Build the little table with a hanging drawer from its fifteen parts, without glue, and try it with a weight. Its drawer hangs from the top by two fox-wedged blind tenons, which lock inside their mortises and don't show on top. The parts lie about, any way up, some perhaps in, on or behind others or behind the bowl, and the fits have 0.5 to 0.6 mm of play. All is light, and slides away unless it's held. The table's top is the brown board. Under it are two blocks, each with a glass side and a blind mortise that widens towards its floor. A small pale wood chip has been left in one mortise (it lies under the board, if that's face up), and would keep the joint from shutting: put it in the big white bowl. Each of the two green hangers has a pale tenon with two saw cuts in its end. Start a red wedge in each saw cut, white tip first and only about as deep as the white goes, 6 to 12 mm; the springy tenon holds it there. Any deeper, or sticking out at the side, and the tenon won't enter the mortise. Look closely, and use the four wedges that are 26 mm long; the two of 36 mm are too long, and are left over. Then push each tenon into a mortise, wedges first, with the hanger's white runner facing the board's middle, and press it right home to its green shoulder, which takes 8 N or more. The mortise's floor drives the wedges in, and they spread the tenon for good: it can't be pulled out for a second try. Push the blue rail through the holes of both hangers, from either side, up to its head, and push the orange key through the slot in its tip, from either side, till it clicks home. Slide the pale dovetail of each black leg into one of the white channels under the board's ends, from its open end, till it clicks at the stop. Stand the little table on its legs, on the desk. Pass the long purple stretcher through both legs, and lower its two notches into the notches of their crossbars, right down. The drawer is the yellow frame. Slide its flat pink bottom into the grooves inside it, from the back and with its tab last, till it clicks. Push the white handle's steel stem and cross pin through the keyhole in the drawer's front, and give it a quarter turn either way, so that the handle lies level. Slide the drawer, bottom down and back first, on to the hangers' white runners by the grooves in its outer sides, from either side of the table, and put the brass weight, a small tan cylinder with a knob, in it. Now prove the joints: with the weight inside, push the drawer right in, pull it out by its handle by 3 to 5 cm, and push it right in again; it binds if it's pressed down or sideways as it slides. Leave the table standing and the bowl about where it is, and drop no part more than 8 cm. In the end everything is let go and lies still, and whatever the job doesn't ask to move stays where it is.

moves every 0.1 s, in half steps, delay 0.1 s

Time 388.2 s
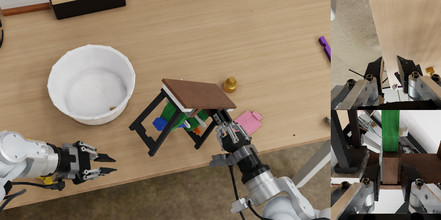C564 R524708362453491588438432460024e644698266 L469732329563576519481491598022e415618244

R487500501536506450490e487518501
R487510501536508450490e483530493
R481528495531510454490
R470536490528508456490
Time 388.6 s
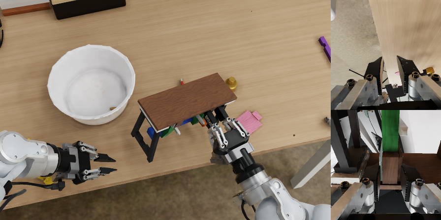C564 R521706361453484587417474450024e641700267 L469732329563576519481491598022e415618244

R460536485519506468490
R465528491514506477490
R480512497507502489490
R499506504
